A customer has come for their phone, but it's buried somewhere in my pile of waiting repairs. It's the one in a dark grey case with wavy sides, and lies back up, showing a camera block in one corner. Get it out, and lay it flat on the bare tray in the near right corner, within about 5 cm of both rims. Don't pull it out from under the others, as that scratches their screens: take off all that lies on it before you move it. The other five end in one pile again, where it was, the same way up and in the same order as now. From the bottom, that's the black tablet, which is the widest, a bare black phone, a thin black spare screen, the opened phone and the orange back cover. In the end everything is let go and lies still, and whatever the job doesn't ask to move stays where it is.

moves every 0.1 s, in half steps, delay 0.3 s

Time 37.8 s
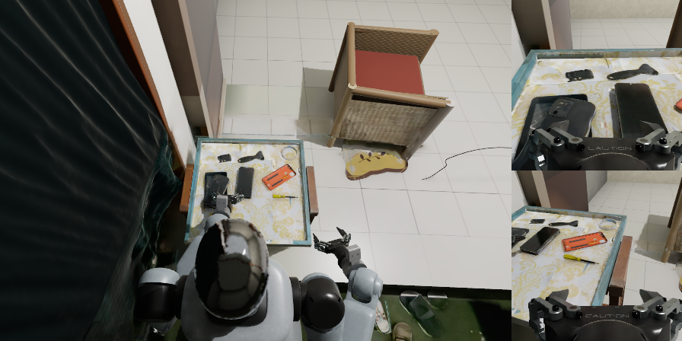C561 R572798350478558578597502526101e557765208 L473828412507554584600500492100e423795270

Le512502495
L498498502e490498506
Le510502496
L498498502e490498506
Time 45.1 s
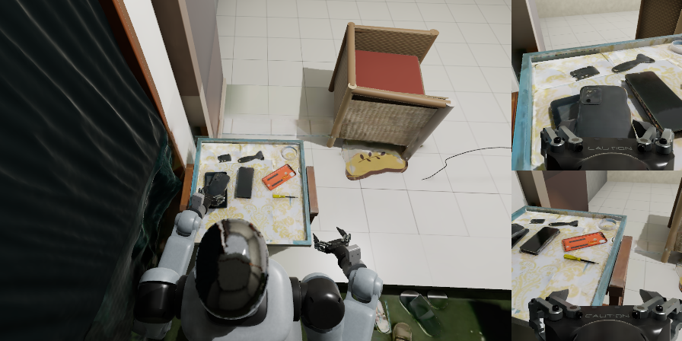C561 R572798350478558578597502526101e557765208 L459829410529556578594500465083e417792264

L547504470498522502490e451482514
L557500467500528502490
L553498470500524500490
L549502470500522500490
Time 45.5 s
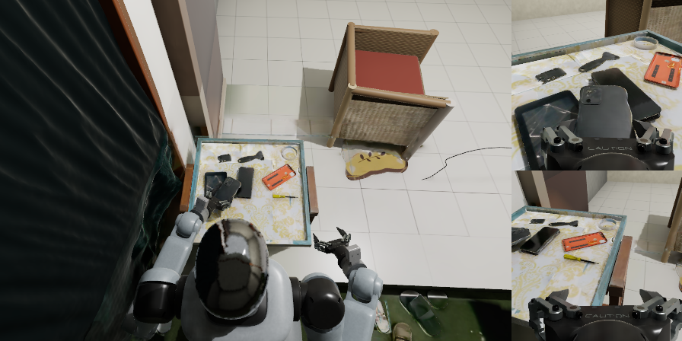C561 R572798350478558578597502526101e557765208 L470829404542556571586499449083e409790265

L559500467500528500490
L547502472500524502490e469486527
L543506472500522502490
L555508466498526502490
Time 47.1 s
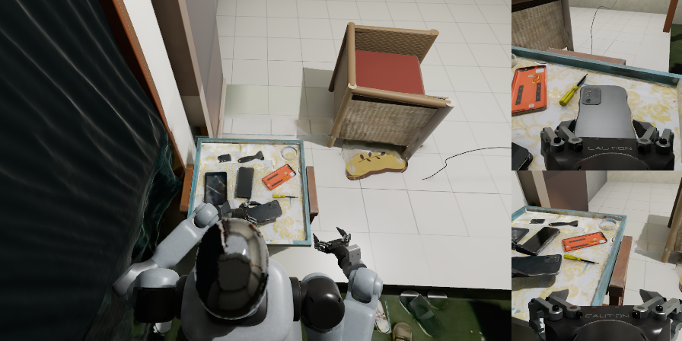C561 R572798350478558578597502526101e557765208 L514827378579555527532500405083e397784289

L549506470498524500490
L537518478498520502490
L529530483500518502490
L527528483500516502490
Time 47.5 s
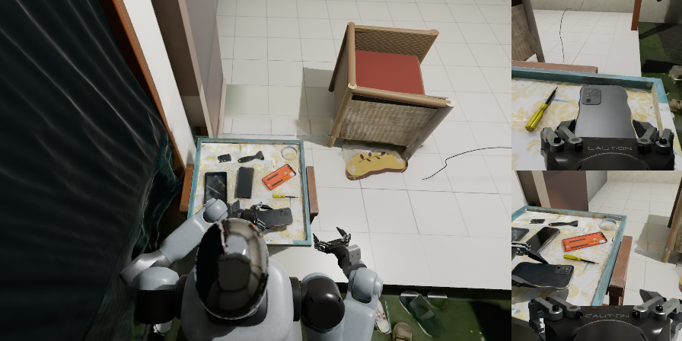C561 R572798350478558578597502526101e557765208 L528827371583555510512500401083e402784298

L514522491498508502490
L506520498
L500526498
L500528498
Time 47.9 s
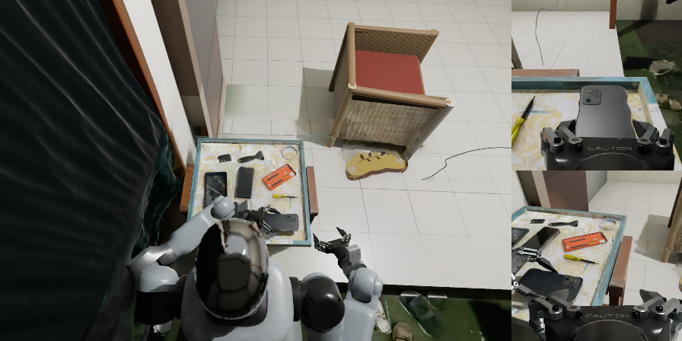C561 R572798350478558578597502526101e557765208 L534830367583555500499500400083e406784304

L500524498
L500520498
L500520498
L500522498
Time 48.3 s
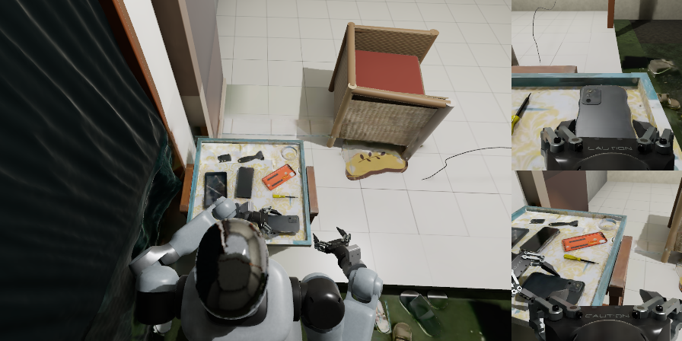C561 R572798350478558578597502526101e557765208 L535834367583555499499500400083e408785305

L500518498
L498514498498500502514
L498508498498500502514
L498506500500500500512
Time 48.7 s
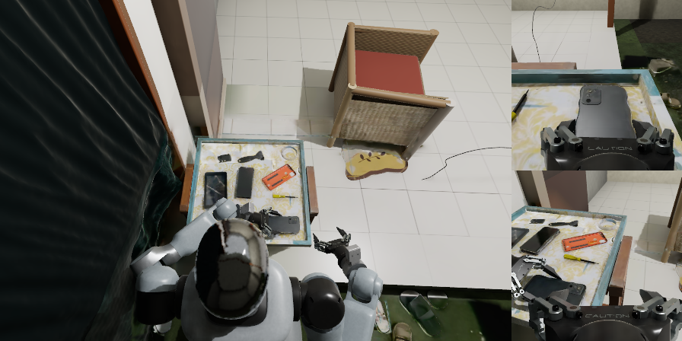C561 R572798350478558578597502526101e557765208 L535836367583555499499500400083e409785304

L496508498500500500505
L496510498
L496508500
L496504500
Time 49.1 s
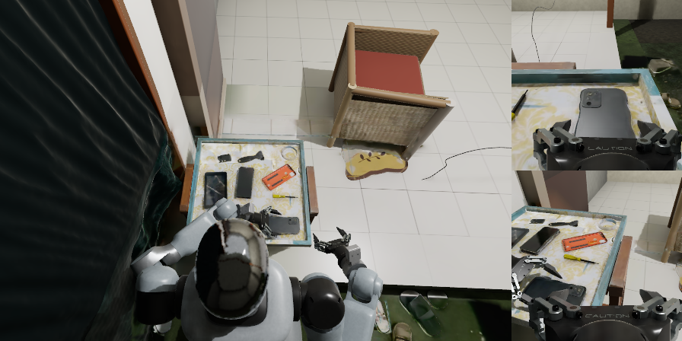C561 R572798350478558578597502526101e557765208 L536837366584555499498500400095e409785304

hold
hold
hold
hold
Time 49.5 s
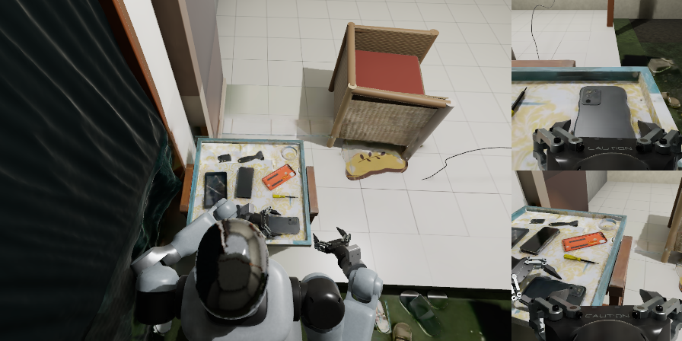C561 R572798350478558578597502526101e557765208 L535838366583555499499500400095e409785304

L496474504
L494448508
L489442523500488500500
L483454529500476500500
L475474529500470502500
L472482537500466502500
L468486543500464502500
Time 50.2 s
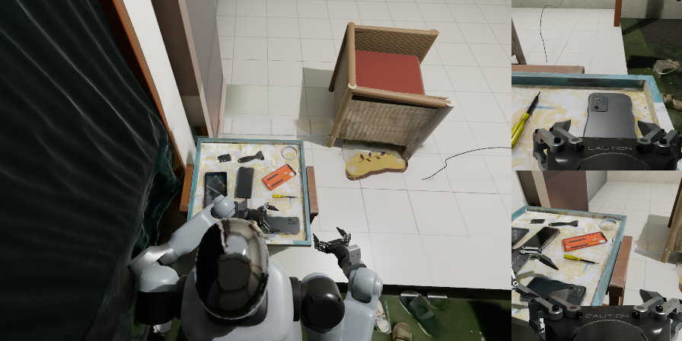C561 R572798350478558578597502526101e557765208 L533831369583556502503499400095e407784304

L466488544498462502500
L466488544498462500500
L468488543500464500500
L466490546500464502505
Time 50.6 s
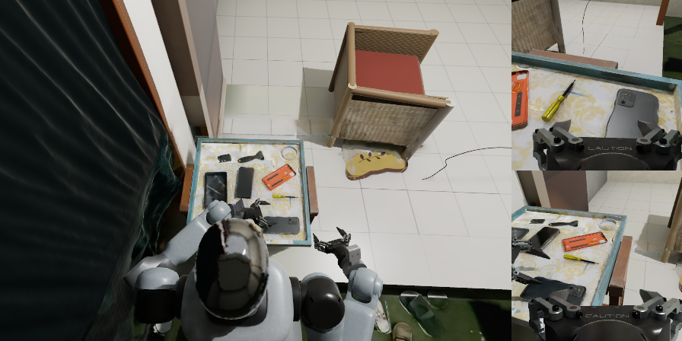C561 R572798350478558578597502526101e557765208 L525829379576559525532499405095e406787294

L466490546500464500505
L466492546500462500505e453474534
L464498544500464502500e456474542
L466498542502466502500
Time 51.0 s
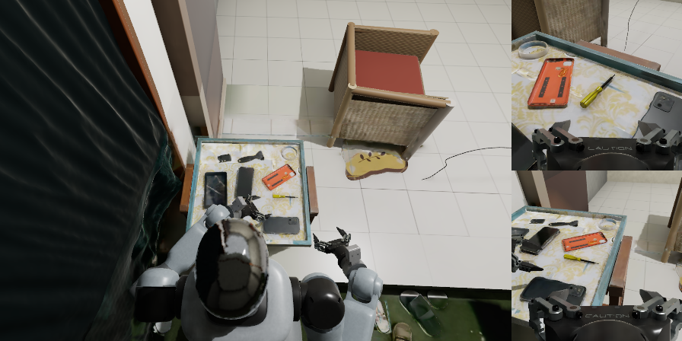C561 R572798350478558578597502526101e557765208 L518828387567561542554500416096e410790286

L468502537502466498500
L468500539502464496500e535518484
L462500546502462498500e534514496
L466502546502464498500
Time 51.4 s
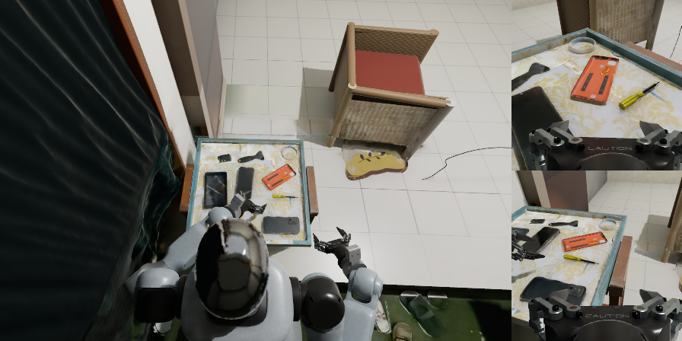C561 R572798350478558578597502526101e557765208 L509828398552561560575501434100e405788290

L468504543500464498500
L479506525500478498500
L485504521500482498500e501498522
L475506527500478500500e497496530
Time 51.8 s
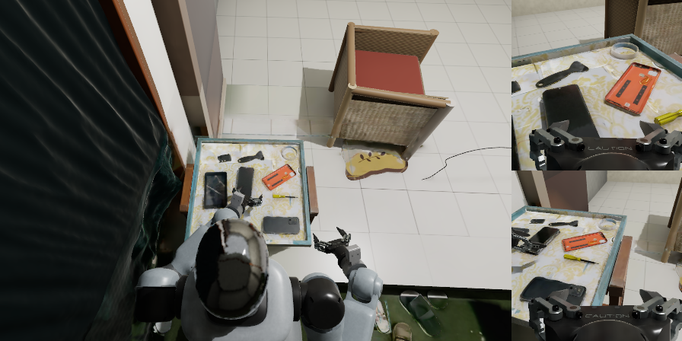C561 R572798350478558578597502526101e557765208 L501827408534558574590501457100e414791287

L481500527502480500500
L491504514500486498500
L493504512500490498500e495494524
L489502515500490500500e483490533
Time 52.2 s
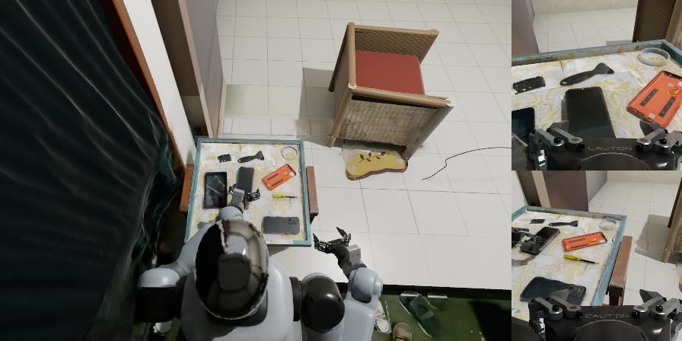C561 R572798350478558578597502526101e557765208 L495828414521558579597500474100e418792289

L491502512500490502500
L494502508500492500500
L496502508500492498500e493492524
L491502512500490500500e487488533
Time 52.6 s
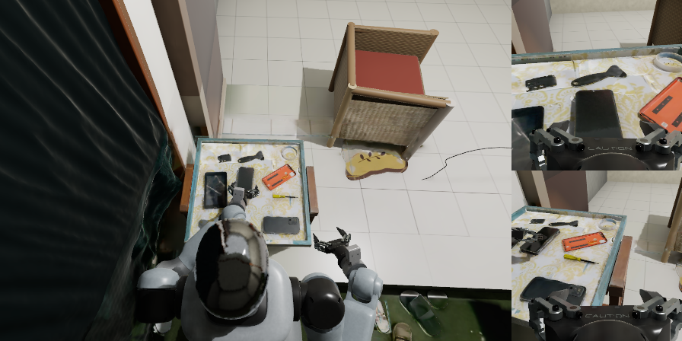C561 R572798350478558578597502526101e557765208 L492828418513557581599500485100e418792293

L494500510502494502500
L500504502
hold
hold
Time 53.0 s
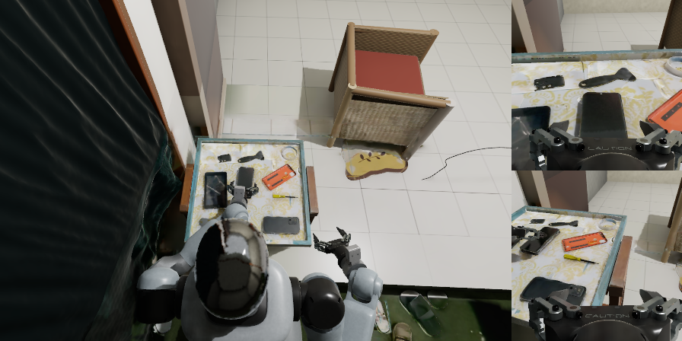C561 R572798350478558578597502526101e557765208 L490828420507557582600500491100e418791297

hold
hold
hold
hold
hold
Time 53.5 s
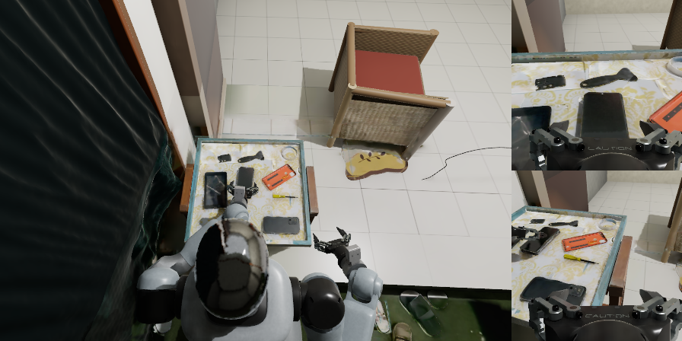C561 R572798350478558578597502526101e557765208 L490829420507557582600500492100e418791297

hold
L500516510
L503532520500498500500
L501538520
L501534514e495490526
L498518508498500500460e489490523
L494506504500500502460
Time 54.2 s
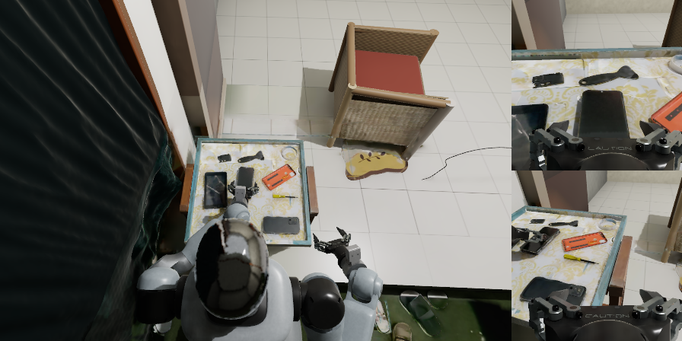C561 R572798350478558578597502526101e557765208 L490832422506557582600500492100e419791298

L498500500500500500460
L498502500500500500460
L500500500500500500460
L500500500500500500460
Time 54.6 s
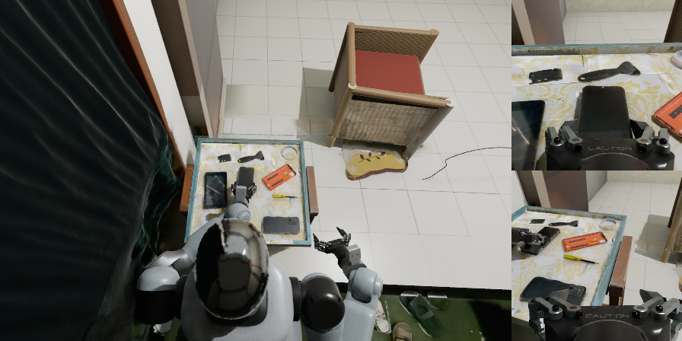C561 R572798350478558578597502526101e557765208 L491836424506557582600500493075e419790301

L498490500
L498480500
L500464502
L502450504e487490521
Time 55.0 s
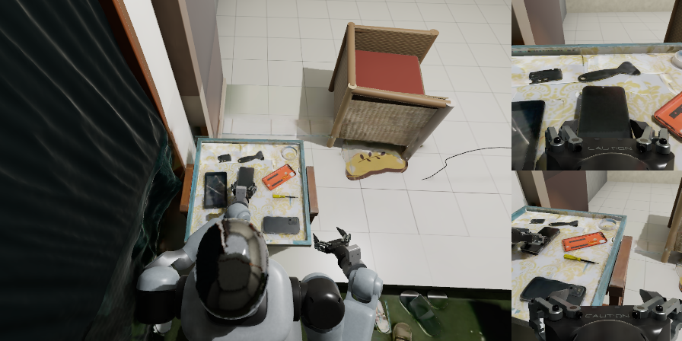C561 R572798350478558578597502526101e557765208 L491836424506557582600500493075e419790301

L502460506e487490521
L502476506
L504492502
L502492502
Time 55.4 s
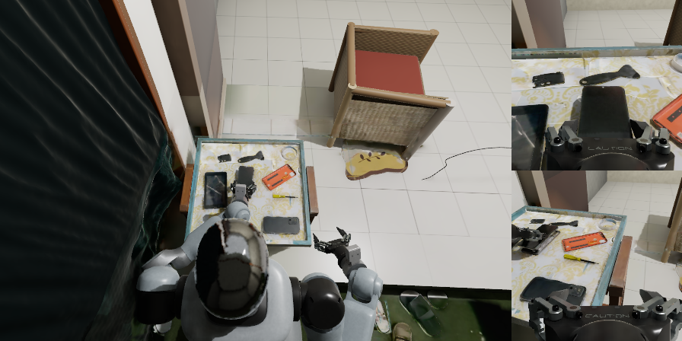C561 R572798350478558578597502526101e557765208 L490831423506558581600500493075e417789303

L502492502
L502492502
L502494502
L502496502
L500496502
hold
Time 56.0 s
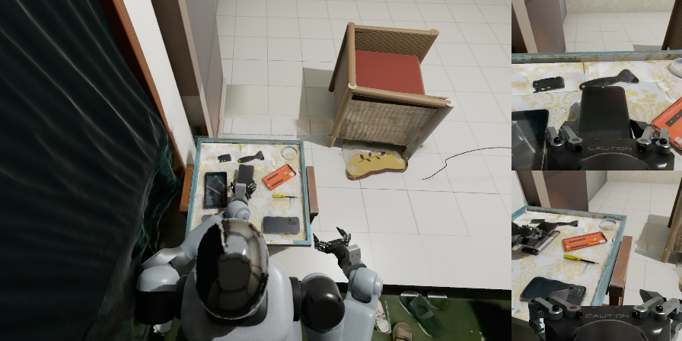C561 R572798350478558578597502526101e557765208 L490829423506557582600500493075e417788304

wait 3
L480500495500496500490
L462500490500492500490
L441502483498488500490
L433502479498488498490
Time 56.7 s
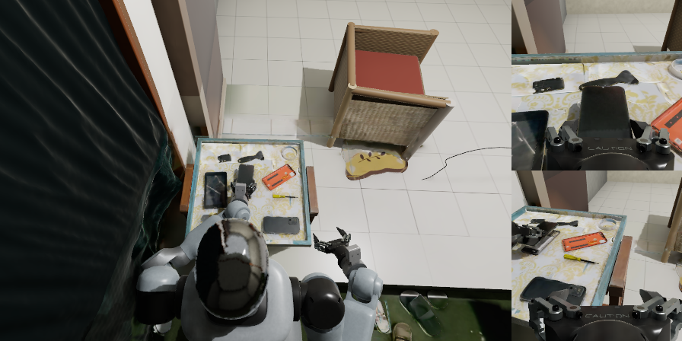C561 R572798350478558578597502526101e557765208 L490829423506557582600500493075e417788304

L439500481500490500490e463492480
L439500481500488500490e465492480
L439500479500488500490
L439502479500490500490
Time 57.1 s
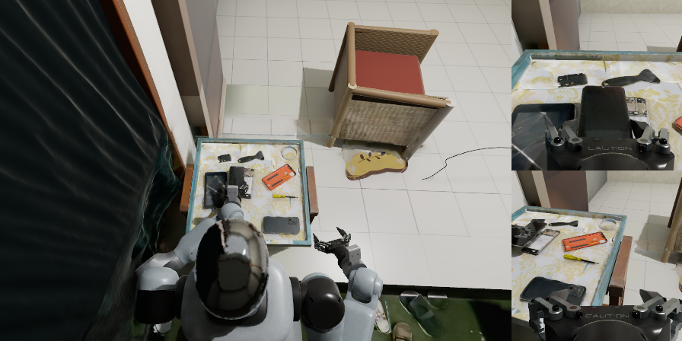C561 R572798350478558578597502526101e557765208 L478829420499557582600500501075e411788298

L443504483500490500490
L449506482500490498490
L455508484498490498490
L461506488498492500490
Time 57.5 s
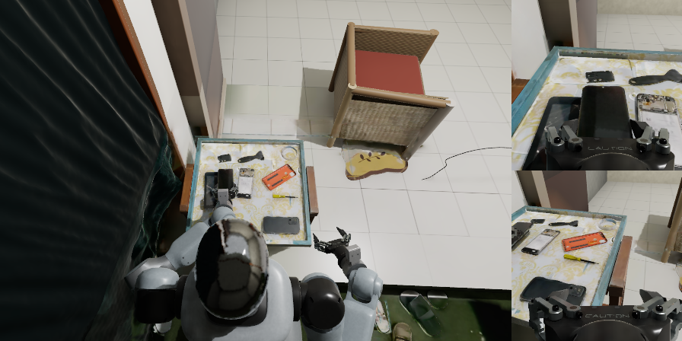C561 R572798350478558578597502526101e557765208 L466829417493557582600500509075e405786294

L476502493
L484512495
L490518496
L490520496500498500490
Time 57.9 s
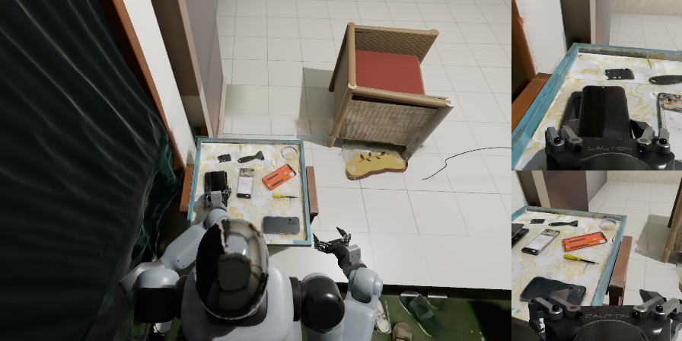C561 R572798350478558578597502526101e557765208 L457830414488557581599500515075e402786290

L490520496e506504490
L494522494
L494520496
L492516498
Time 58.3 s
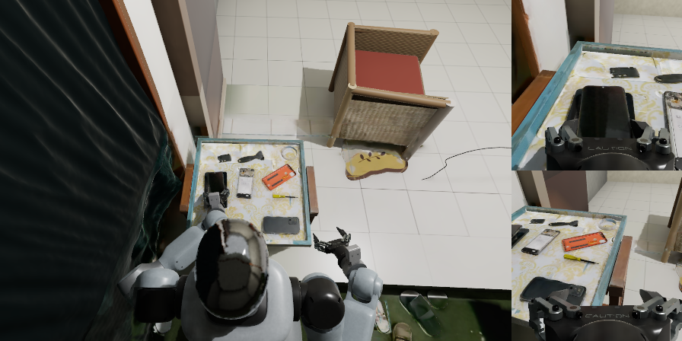C561 R572798350478558578597502526101e557765208 L456832414488557582599499516075e401785289

L494512498498498502526
L496508496498498502526
L500506498498500500524
L498508496498500500509
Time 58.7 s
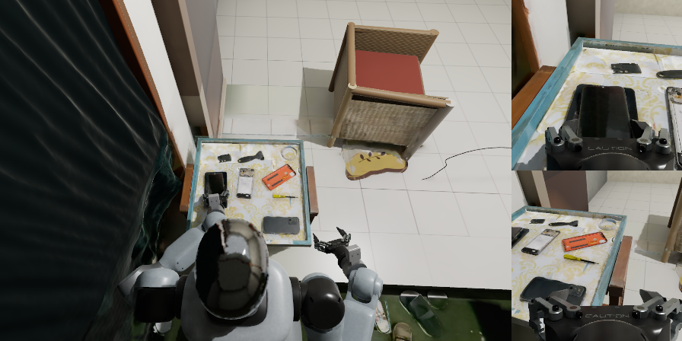C561 R572798350478558578597502526101e557765208 L455834413487557581599499516076e401786288

L498508496
L498506496
L498506498
L498506498
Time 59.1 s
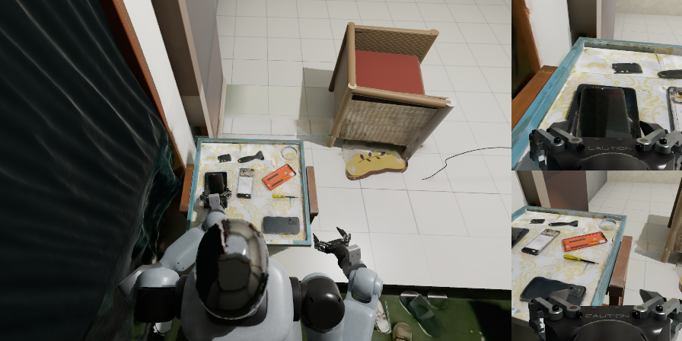C561 R572798350478558578597502526101e557765208 L455834413487557581599499517100e402786288

L498504498
hold
hold
hold
L506480502
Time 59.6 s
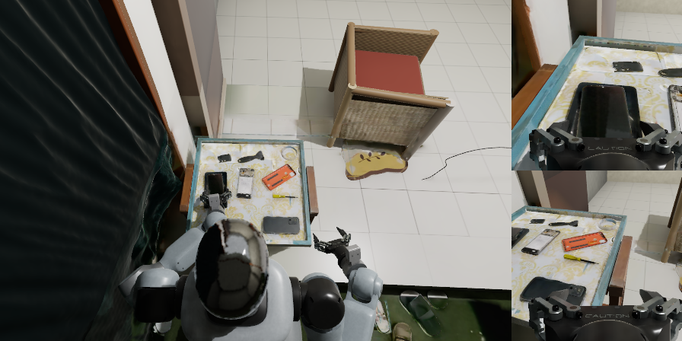C561 R572798350478558578597502526101e557765208 L455835413487557581599500517100e402786288

L512460503
L545460512502508498500
L569478515502516498500
L565494511502514500500
L559500511502512502500
L569504513500514500500
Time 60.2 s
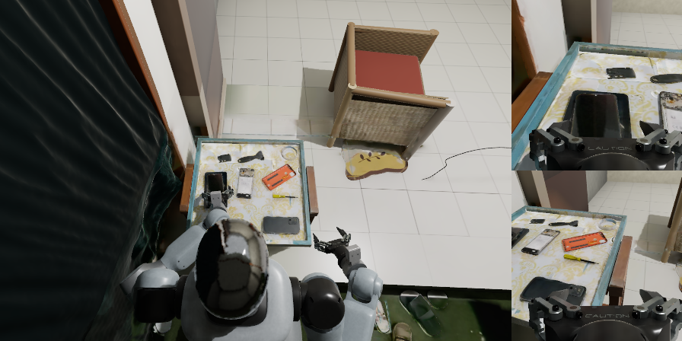C561 R572798350478558578597502526101e557765208 L460830414490558581599500513100e403786290

L565504513500512500500
L557504511500510500500
L550504510500510500500
L544502510500508502500
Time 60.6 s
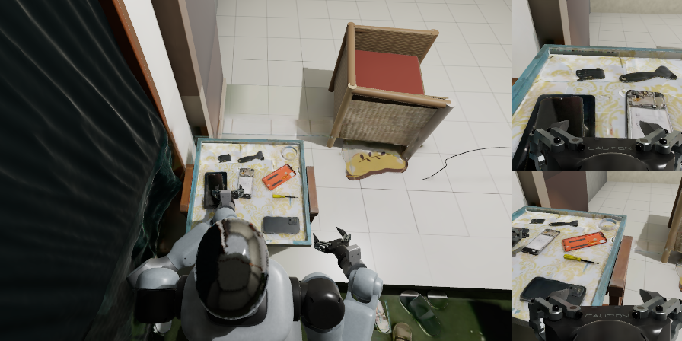C561 R572798350478558578597502526101e557765208 L473830417497557582600499504100e407787295

L536502506500508502500
L530502505500506500500
L520502505502504500500
L520500505
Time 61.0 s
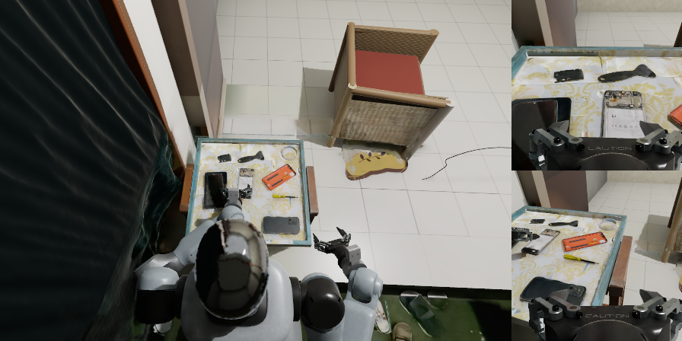C561 R572798350478558578597502526101e557765208 L483831419503557582600500497100e412788298

L518500503500504500500
L518496505e499492520
L516498503e497492520
L514500503502504502500
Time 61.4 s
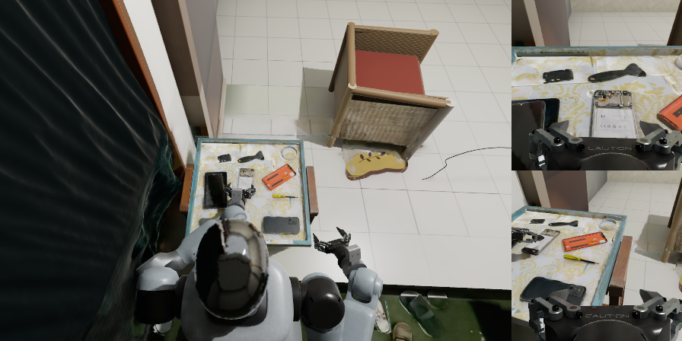C561 R572798350478558578597502526101e557765208 L487831419505557582600499494100e413788300

L512502501
L504500502
hold
hold
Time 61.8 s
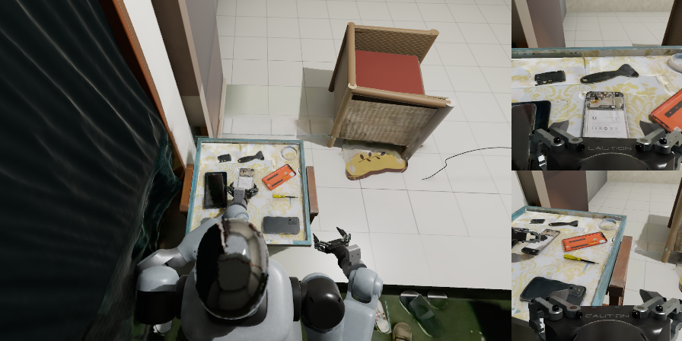C561 R572798350478558578597502526101e557765208 L490831420507557582600499492100e413787303

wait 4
L502514510
L503530518
L499536516
L499532512
L500518508498500500460
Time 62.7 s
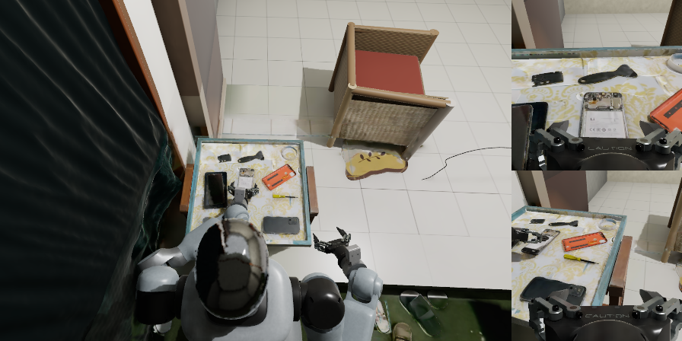C561 R572798350478558578597502526101e557765208 L490832421507557582600499492100e413787304

L500506502498500500460
L500500500500500500460
L498500500500498500460
L498500500500498500460
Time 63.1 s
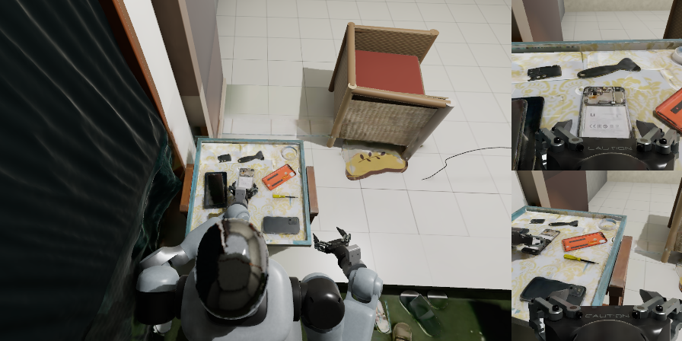C561 R572798350478558578597502526101e557765208 L490838423507557582600500492083e415787305

L500500500500500500460
L500484500
L500466500
L500444502
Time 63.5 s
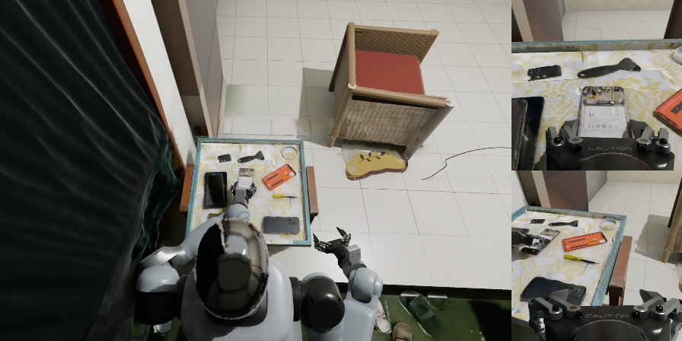C561 R572798350478558578597502526101e557765208 L490838424507557582600500492074e415787305

L502428504
L502450504
L502476504
hold
